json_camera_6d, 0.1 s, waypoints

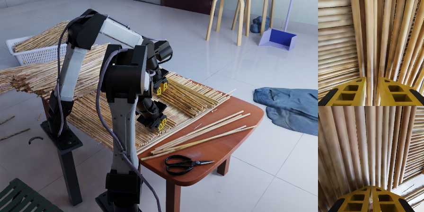R 6 71 1090, 38 55 74, 62 -75 23, 0. L 6 -67 1287, 26 69 68, 73 -60 33, 14. Camera 671, 0 -85 -53
{"right": {"position": [0.006, 0.071, 1.090], "rotation": [-0.686, -0.371, 0.626, 0.618, -0.751, 0.233], "gripper": 0.000}, "left": {"position": [0.006, -0.067, 1.287], "rotation": [-0.634, -0.405, 0.659, 0.728, -0.601, 0.331], "gripper": 0.014}}

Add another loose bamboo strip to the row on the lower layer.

{"right": {"position": [-0.002, 0.082, 1.093], "rotation": [-0.701, -0.366, 0.612, 0.623, -0.732, 0.276], "gripper": 0.000}, "left": {"position": [0.002, -0.058, 1.291], "rotation": [-0.635, -0.405, 0.658, 0.727, -0.600, 0.334], "gripper": 0.013}}
